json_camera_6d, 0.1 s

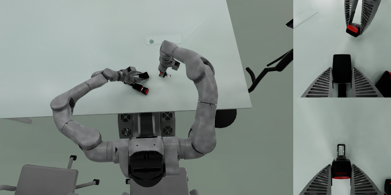R 124 -184 1342, -1 29 96, -36 89 -27, 49. L -34 -160 1368, 66 -6 75, 40 88 -27, 48. Camera 1284, -1 -29 -96
{"right": {"position": [0.124, -0.184, 1.342], "rotation": [0.933, 0.345, -0.098, -0.359, 0.892, -0.274], "gripper": 0.049}, "left": {"position": [-0.034, -0.160, 1.368], "rotation": [0.640, -0.478, -0.602, 0.398, 0.876, -0.273], "gripper": 0.048}}

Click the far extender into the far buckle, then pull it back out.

{"right": {"position": [0.125, -0.189, 1.346], "rotation": [0.749, 0.631, -0.203, -0.663, 0.718, -0.214], "gripper": 0.006}, "left": {"position": [-0.034, -0.160, 1.368], "rotation": [0.641, -0.478, -0.601, 0.397, 0.876, -0.273], "gripper": 0.005}}
